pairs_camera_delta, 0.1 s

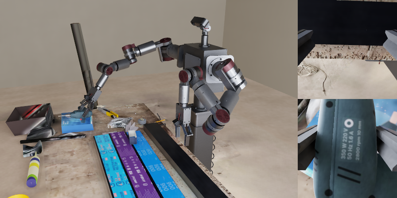R -451 102 1978, -51 85 -13, -64 -27 72, 57. L 169 218 1514, 0 94 35, -37 -33 87, 82. Camera 865, 0 -94 -34

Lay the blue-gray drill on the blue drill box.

R: position x=+3 y=+12 z=+1 rotation rx=+0.0 ry=+0.1 rz=-0.1 grip=-40 | L: position x=+0 y=+0 z=+0 rotation rx=+0.0 ry=+0.0 rz=-0.1
